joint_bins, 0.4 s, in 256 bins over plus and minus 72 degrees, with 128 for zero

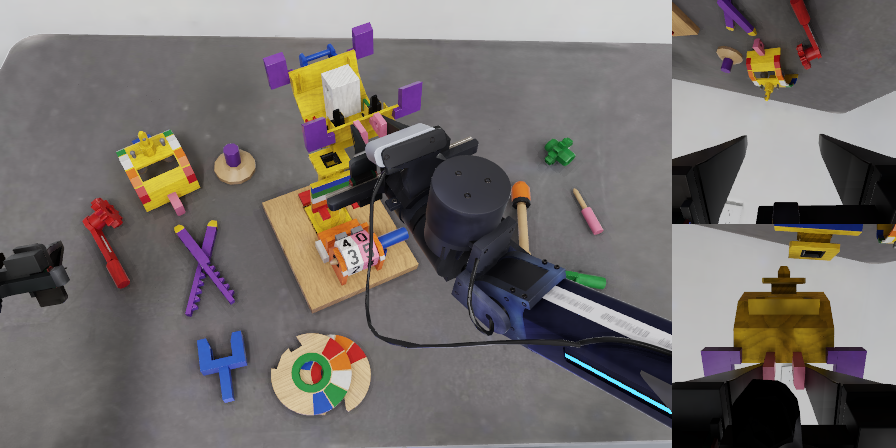R joints 39 82 50 26 15 -3, 387 -48 269, 90 41 -13, -42 91 -6, 32. L joints 8 36 45 -43 7 -9, 243 310 226, 81 0 -59, -13 97 -18, 61. Camera 8 -2 700, 51 -2 -86, 0 -100 2

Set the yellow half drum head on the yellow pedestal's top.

134 124 119 139 132 129 0 128 128 128 128 128 128 183
